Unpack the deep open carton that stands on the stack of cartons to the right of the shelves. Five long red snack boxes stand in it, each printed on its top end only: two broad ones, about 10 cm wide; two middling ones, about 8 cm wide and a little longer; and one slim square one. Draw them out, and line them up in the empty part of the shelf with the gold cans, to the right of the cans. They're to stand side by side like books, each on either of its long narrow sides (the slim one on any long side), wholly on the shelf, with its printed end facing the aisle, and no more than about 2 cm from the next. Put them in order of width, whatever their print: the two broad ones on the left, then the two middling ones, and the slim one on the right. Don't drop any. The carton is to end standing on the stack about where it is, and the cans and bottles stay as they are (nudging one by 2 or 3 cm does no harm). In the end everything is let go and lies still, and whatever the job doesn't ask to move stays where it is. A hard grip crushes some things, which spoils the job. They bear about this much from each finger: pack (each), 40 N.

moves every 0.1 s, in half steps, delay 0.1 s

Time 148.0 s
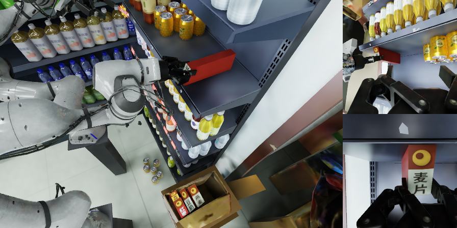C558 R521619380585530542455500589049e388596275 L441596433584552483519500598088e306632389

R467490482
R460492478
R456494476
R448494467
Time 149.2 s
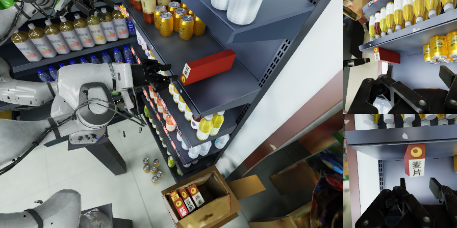C558 R504613369586531541458496591052e374598258 L441596433584552483519500598088e306632389

R494554424499520522500
R497554423499518522500
R497556423500518525500
R497554423500518525500
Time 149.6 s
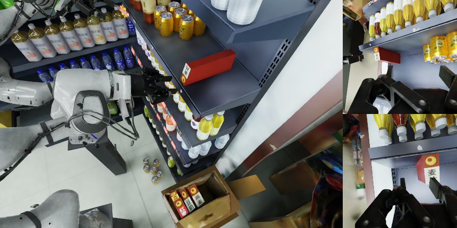C558 R504619357586539533469489594052e371599253 L441596433584552483519500598088e306632389

R494554424500518525500
R493556425500518525500
R493556425500518525500
R490556426500518525500
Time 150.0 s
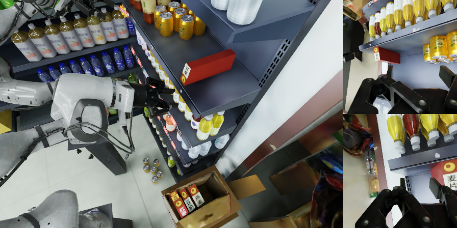C558 R505625346585547525480484597052e369600249 L441596433584552483519500598088e306632389

R490556426500518525500
R490556426502516526500
R490556426502516526500
R489558428501516528500
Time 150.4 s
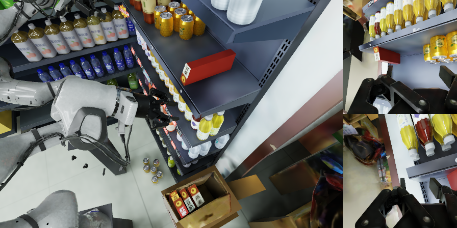C558 R507631336582554518492480598052e368601246 L441596433584552483519500598088e306632389

R488558430501516528500
R487558431501516528500
R487558431501516528500
R487558431502514529500
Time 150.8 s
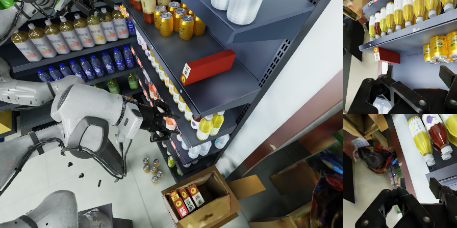C558 R508636325578562511505477597052e367601243 L441596433584552483519500598088e306632389

R487558431503514527500
R486558433503514527500
R485560435502514529500
R485562437502514529500
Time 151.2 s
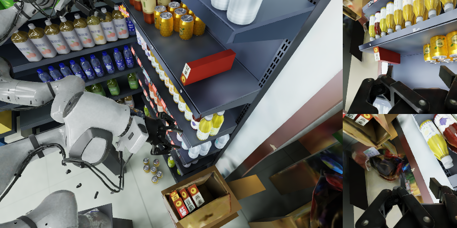C558 R509642316573569506516475596052e367601242 L441596433584552483519500598088e306632389

R486562438502514529500
R488564439502516529500
R490564440504516530500
R492566439504518530500
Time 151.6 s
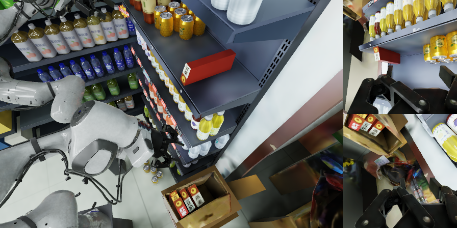C558 R509649305564577501529475592052e367601241 L441596433584552483519500598088e306632389

R496568441504518530500
R497572443505518532500
R498574449505518532500
R501576453505520532500
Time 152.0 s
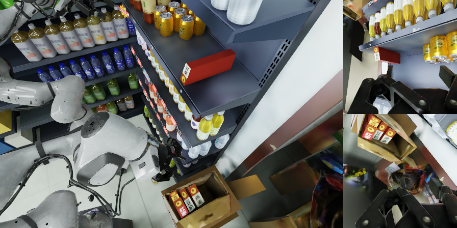C558 R510656295556583497541476588052e368600242 L441596433584552483519500598088e306632389

R502578455507520533500
R500580459507520533500
R502582460507520533500
R500582463507522533500
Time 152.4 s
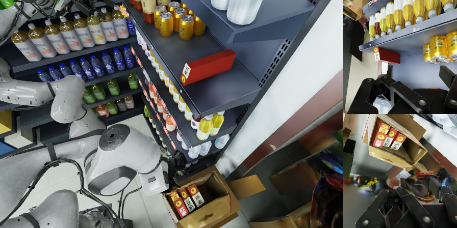C558 R512664288547588495551478583052e372598244 L441596433584552483519500598088e306632389

R500582466508522536500
R501582469508522536500
R505580471508522536500
R506578472509522534500
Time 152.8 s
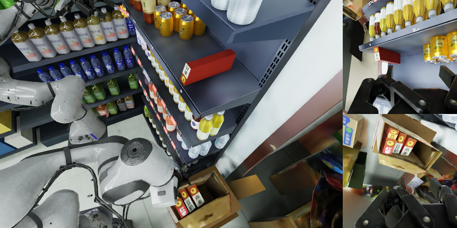C558 R513675280534594493564483575052e380594246 L441596433584552483519500598088e306632389

R507576474509522534500
R507576474509522534500
R506576476508522536500
R506576481509520534500
